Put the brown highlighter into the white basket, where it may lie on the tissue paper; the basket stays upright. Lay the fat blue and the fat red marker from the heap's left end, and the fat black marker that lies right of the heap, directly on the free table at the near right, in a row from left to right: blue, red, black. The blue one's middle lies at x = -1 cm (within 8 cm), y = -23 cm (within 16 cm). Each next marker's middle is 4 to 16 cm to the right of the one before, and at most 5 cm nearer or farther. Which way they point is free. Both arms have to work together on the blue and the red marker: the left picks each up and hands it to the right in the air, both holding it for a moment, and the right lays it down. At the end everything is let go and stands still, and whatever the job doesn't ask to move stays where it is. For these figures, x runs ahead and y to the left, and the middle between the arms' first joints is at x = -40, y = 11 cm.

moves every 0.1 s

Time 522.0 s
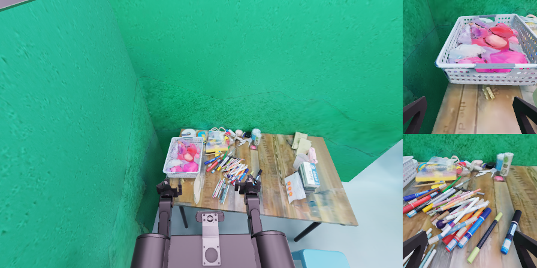C547 R562758396500534594600501500099e573772280 L447761395501536593600500499099e436772279

R501501501 L503499501499501502500
R502502502498502501500 L506496501498502503500
R506504505496504501494 L516491504495506507487
R508503508496505501494 L522486507493508510487
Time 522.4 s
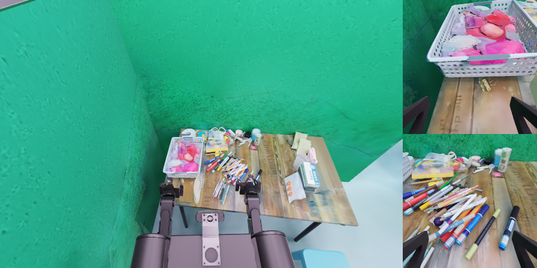C547 R563759396503537593600501496095e572772281 L452763395503546589600506494089e436772283

R513503513495507502490 L526480510494510512482
R514506515494509503493 L527479509494511513489
R515508517493510503488 L530482511493511513484
R514510517492510504491 L532485514493510513489
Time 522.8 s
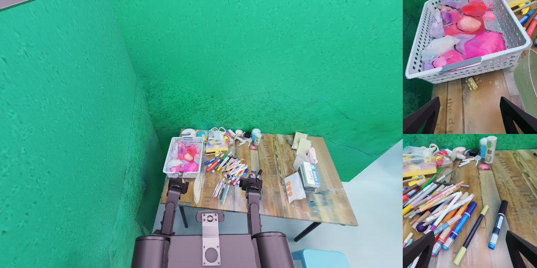C547 R570761401514546588599502483080e570772288 L463759399506560580595521477066e434770296

R509506513495506503500 L522489512497506508495
R506505511496505503491 L521497514497505505490
R508508510494507503491 L527507514493506507490
R509507513494507503500 L536503520493507508495
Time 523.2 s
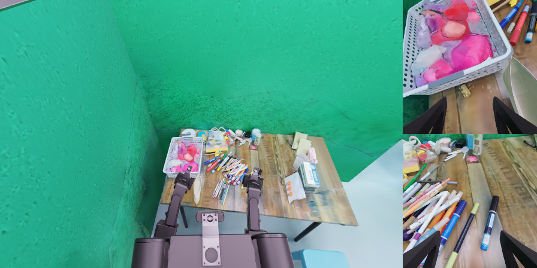C547 R575764404520553582597503474068e569772294 L472758404505566575590529468053e437768308

R508505513494506503492 L535502522494506507494
R510507512494507503492 L533507522495505506494
R509507512495507503500 L532510521494505506500
R503506509496505502500e500497515 L523508514495504504500
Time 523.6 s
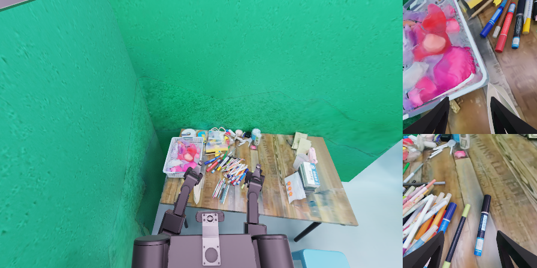C547 R580765408527559576593504464060e568771301 L485760411505572569585533459047e444764321

R503505509496504502491e502496515 L522505516497503504493
R505506511494504501491 L524508518496504506493
R512504513494507501500 L534509521494505506500
R508503511496504501500 L524505515496503504500
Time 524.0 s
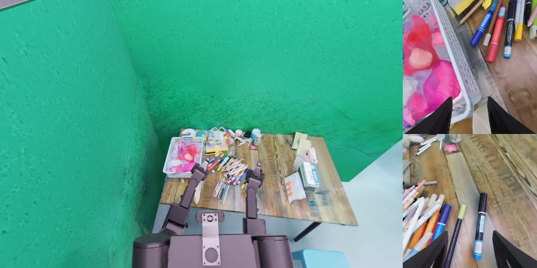C547 R583767411531565570590503458051e568769307 L494762418503576565581536453040e449760330

R508506509496504502492 L523507514496504504488e507485523
R511510508494506502492 L524511517495504506488e507481527
R513508512494507502495 L529510522494505507494
R507505510496505501500 L521507516496503504500
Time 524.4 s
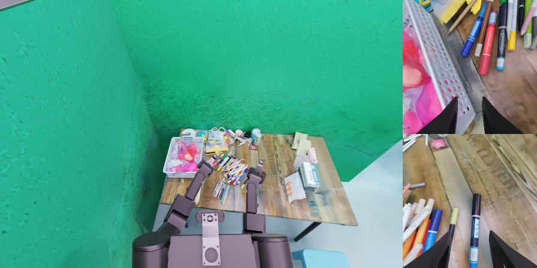C547 R587770414535570563587502450043e568768312 L503765425500580560576539447027e453753339

R506510508496504501493 L520514514495505505500
R507517507495505502493e503495511 L517524517493506507500
R509519509495506502500e503494514 L516526522492505508500e510471530
R505511508496502501500 L512516513495503505500e505478522
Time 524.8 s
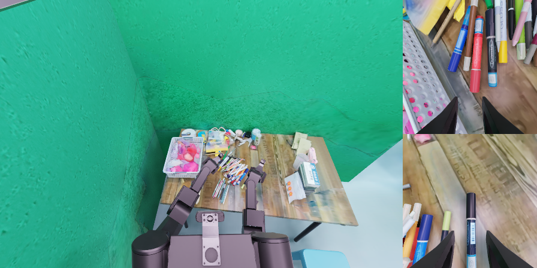C547 R590775416537574556583501444036e568766316 L510773431498585553569540439027e458746347

R502509505 L498517508497502505500
R503509503 L493521505497503503500
R502512502 L491522504496502503500
R501511501 L491515505498501503500
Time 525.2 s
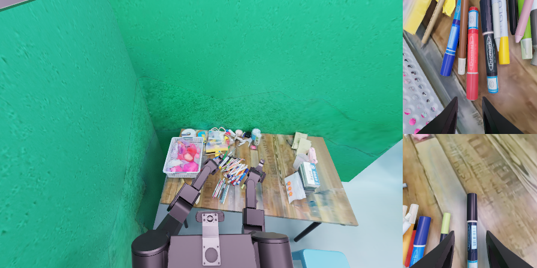C547 R590778417538574556583500444036e568766316 L509780433497586550565540435027e458743350

R501509500 L492511506
R501508500 L492508505499501502500e492490508
R501510499 L493506505e493489509
R501512499 L492502508501500503500
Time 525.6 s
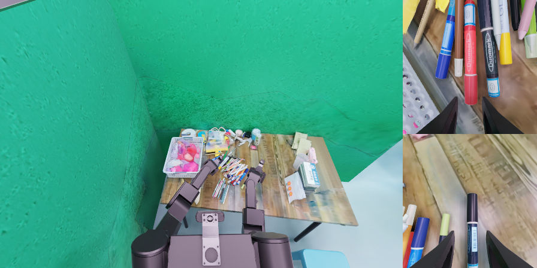C547 R591780418538573557583500444036e568766316 L509783434497587549564539434027e457741352

R500513498 L496503507
R500514497 L499504505
R499513498 L499502505
R499512498 L501500505
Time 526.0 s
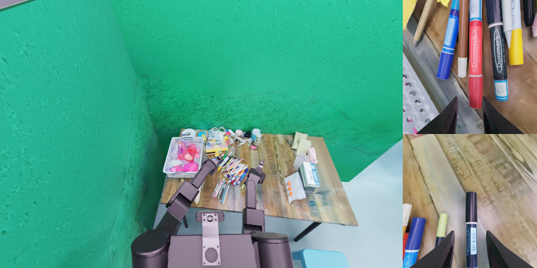C547 R591782418538573557583500444036e568766316 L507785435496587548564539434027e457739353

R498510498 L502498504
R498508498 L504498502e500494505
R498507498 L503497501e499495504
R498506498 L500497502
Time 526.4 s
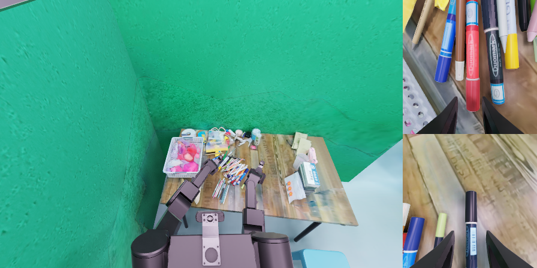C547 R591783417538573556583500444036e568766316 L509785435496587548564540434027e457738354

R498506498 L500497503
R498505498 L500497503
R499503499 L499497502
hold
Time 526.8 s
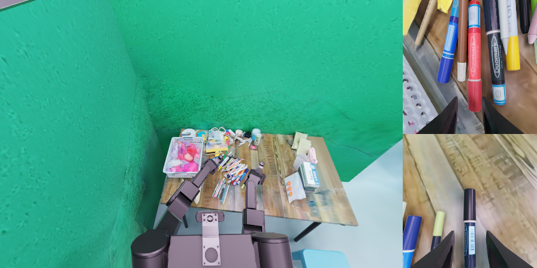C547 R591784417538574556583500444036e568766316 L509785436496587549564540434027e457738354

hold
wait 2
R499501500 L500502501
L500503501
R499503500 L499505501
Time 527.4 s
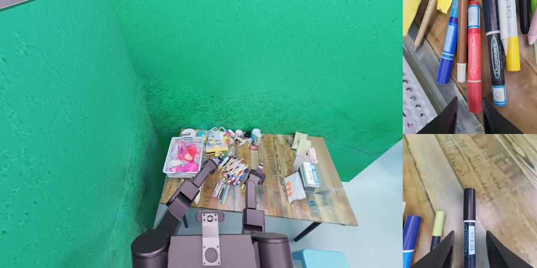C547 R591784417538574555583500444036e568766315 L509785436496587549564540434027e457738354

R499504500 L500506501
R499507500 L500506501
R498508500 L500506501
R497509500 L501506501
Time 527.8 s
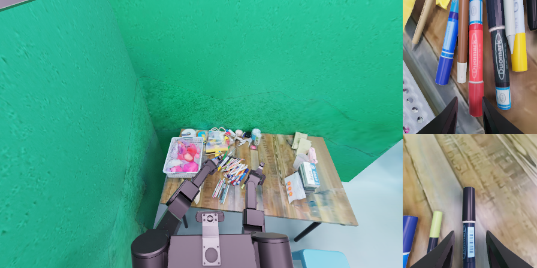C547 R592786417538574556583499444036e568766315 L507787437496587549564540434027e457737355

R497510500 L502505501e501493505
R496510500 L504505500e502492506
R496511499 L501504501
R495507500 L500505500
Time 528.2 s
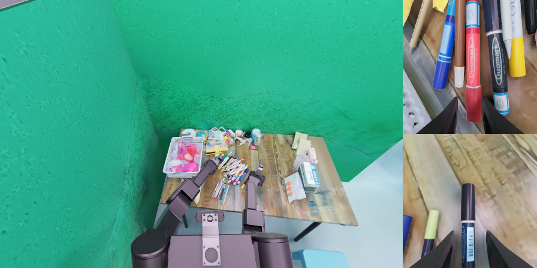C547 R592790417538574555583499444036e568767315 L509788437496587550563541434027e458735356

R496507500e503499500 L500506499
R496506501e503499500 L501505500
R498506500 L500506500
R500505500 L499506500
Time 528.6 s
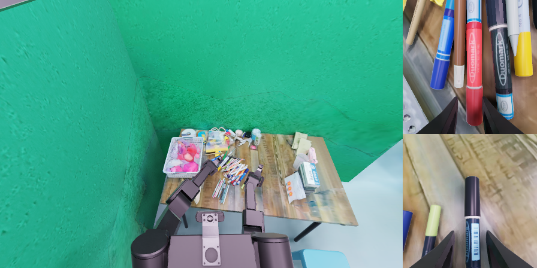C547 R591792417537574555583501444036e568767314 L507790438495587549563541434027e458735356

R500503500 L501506500
R500502500 L501505500
L502504499
L505501499e502495503
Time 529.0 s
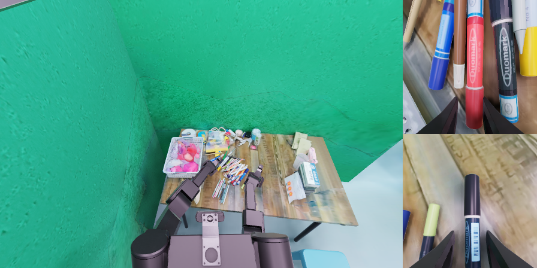C547 R591793417537575555583500444036e568767314 L507792438495587549564541435027e458735356

L505501499e502495503
L502501499
L500502499
hold
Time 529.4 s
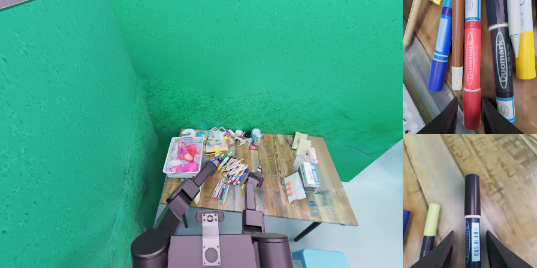C547 R590793417537574555583500444036e568767314 L507792438495587549563541435027e458734357

L500502499
hold
hold
R501499500500500499464 L501501499500500500472
R501500500500500499464 L501501499500500500472
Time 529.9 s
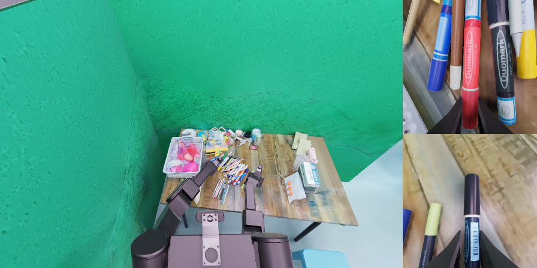C547 R590793417537574556583500444017e568767314 L507792438495587549564541435016e458734357

R501500500500500499480 L501500499500500500484
R502500500500500500485 L501500499500500500484
R501500500500500500485 L501500499500500500484
R502500500500501500485
R500494500500499500490 L502499500
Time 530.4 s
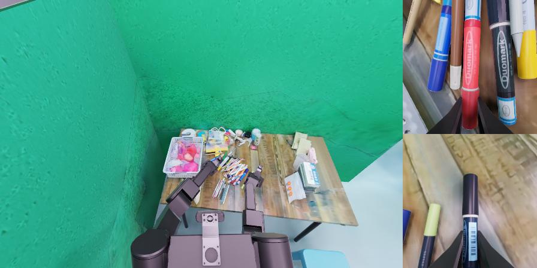C547 R590793417537574555583500444015e568767314 L507792438495587549564541435016e458734357

R500488500500497500490 L502498500
R502475498500492500490 L502497500
R504464497502488499490 L502496500
R514466487504485498490 L502494501
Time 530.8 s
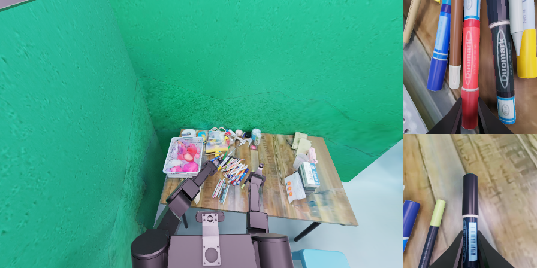C547 R591786415528576558590500457015e574767311 L507792438494587549564541435016e458734357

R519476477504483499490 L502492502
R517488479502490498490 L501492502
R518491478502492499490 L502489504
R513488479503485501490 L503487504e497492506
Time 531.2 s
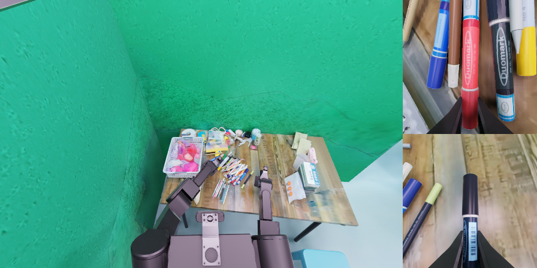C547 R594784406514576564597501478015e586766300 L508792437494588547564539434016e458734357

R521491478502490498490 L503486505e496491506
R527494475501491497490 L501483508503502501490
R514492477503485500490 L497485508
R517493478502490498490 L496488507
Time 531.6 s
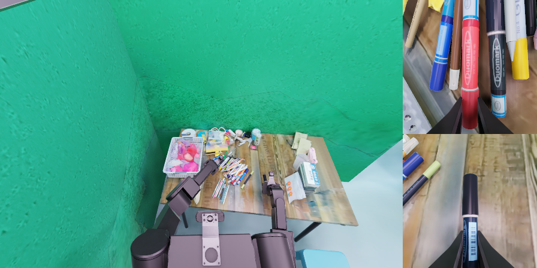C547 R602784396503576565600500496015e599762287 L509789437495588548564540434016e458732358

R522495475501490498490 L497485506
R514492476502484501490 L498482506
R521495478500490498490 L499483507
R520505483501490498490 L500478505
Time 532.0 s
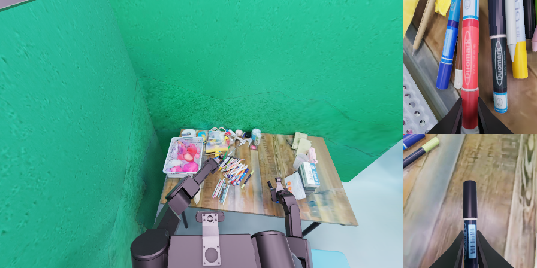C547 R608783387490574566599499515007e610755278 L510785437494588547563540434016e458731359

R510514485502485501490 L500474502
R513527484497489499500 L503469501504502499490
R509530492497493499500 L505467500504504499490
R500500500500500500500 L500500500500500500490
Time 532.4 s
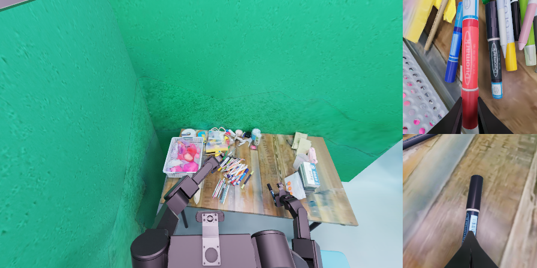C547 R611789383481574565596499529000e616750275 L511778436495587549561541433016e456731359

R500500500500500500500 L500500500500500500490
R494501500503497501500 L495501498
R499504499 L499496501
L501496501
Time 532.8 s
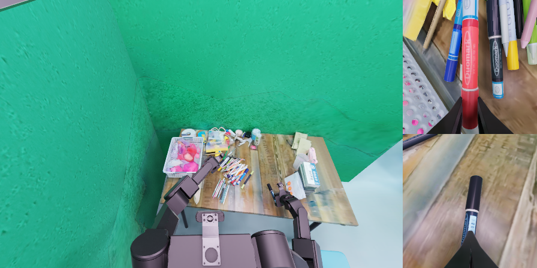C547 R610789383480573566595499530000e616750275 L510779436494588548562541433016e456731359

L500497501
L500497501
R498498501500500500514 L500491502
R499496501500500500510 L501485503
R497493503500504501535 L505477500504507500490
R497492505499509501528 L508470497507513500490
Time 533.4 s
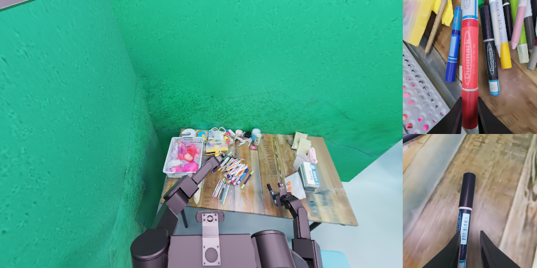C547 R612789383485576564597499525029e615750275 L513775435497587549556542429016e454731359

R492492508501508501515 L508473492509517501490
R487494510502506502500 L509481487509518501490
R491495509502504502500 L510486484509518501490
R493493508503501501500 L510490481508518502490e480499499
